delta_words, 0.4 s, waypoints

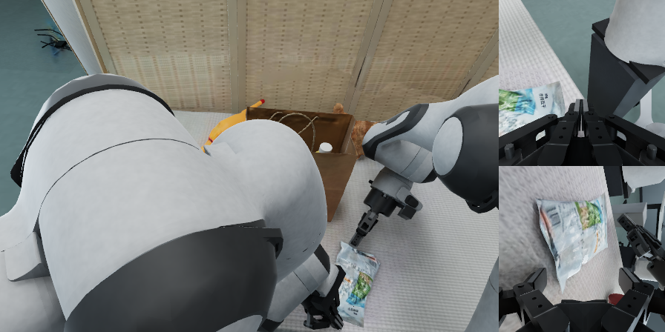R 302 743 341, -52 57 -64, -37 -82 -43, 85. L 222 752 155, 58 71 -40, -57 1 -82, 2. Camera 789, 2 78 63, 100 -3 0

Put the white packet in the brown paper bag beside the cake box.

R left 3 near 5 tipaway 0 open 1 L right 4 down 13 away 3 tipaway 0 close 1
